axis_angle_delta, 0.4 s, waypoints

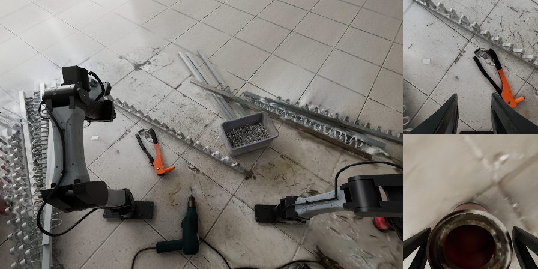R -23 -721 50, 12 -31 -94, -95 -33 -1, 97. L 276 354 295, 43 1 -90, 2 -100 0, 38. Camera -154 0 911, 50 2 -87, 3 -100 0

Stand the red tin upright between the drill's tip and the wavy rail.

right position: 0.5 0.2 -0.8; rotation: -0.13 0.11 0.99 1.1; gripper: 9.8
left position: 0.0 0.0 0.0; gripper: 3.7
